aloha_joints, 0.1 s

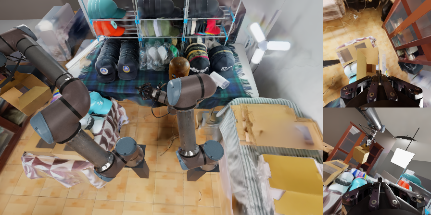R joints 107 -59 128 -254 -37 154, 383 232 253, 34 94 4, 80 -31 51, 1. L joints 144 -71 51 -85 -83 82, 269 889 450, 6 27 -96, 45 85 27, 3. Camera -280 6 1073, 53 5 -85, 5 -100 -3
[2.508, -1.231, 0.895, -1.490, -1.456, 1.435, 0.03, 1.871, -1.026, 2.239, -4.435, -0.647, 2.680, 0.01]

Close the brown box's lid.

[2.657, -1.185, 0.926, -1.602, -1.438, 1.354, 0.00, 1.871, -1.026, 2.239, -4.435, -0.647, 2.680, 0.00]
